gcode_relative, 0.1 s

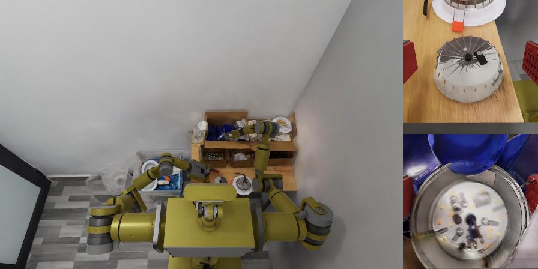R 608 -164 112, 48 26 -84, 46 -89 -1, 81. L 323 -70 61, -7 -79 -61, -100 10 -1, 81. Camera -183 30 1258, 56 -1 -83, 0 -100 0

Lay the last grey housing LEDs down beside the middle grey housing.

T1 G91 G1 X0.0 Y0.0 Z0.0 A0.0 B0.0 C0.0 S83.0
T2 G91 G1 X0.0 Y0.0 Z0.0 A0.0 B0.0 C0.0 S83.0
